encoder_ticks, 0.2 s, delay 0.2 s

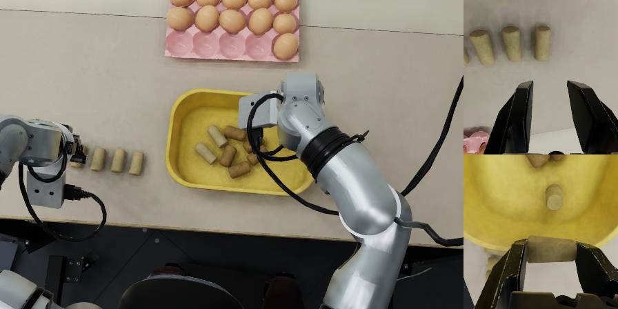R joints -101 -34 94 29 23 38 72, 344 -105 90, 0 -12 -99, 100 9 -1, 38. L joints -109 86 -107 4 42 -62 -39, 272 259 89, 22 12 -97, 1 99 13, 28. Camera 85 -27 904, 25 3 -97, 13 -99 0
899,1660,3118,2373,2305,2479,2870,38,810,3027,827,2093,2524,1338,1599,28

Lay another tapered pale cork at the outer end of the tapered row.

934,1450,3118,2194,2315,2455,2838,26,790,2952,801,2069,2286,1473,1412,29
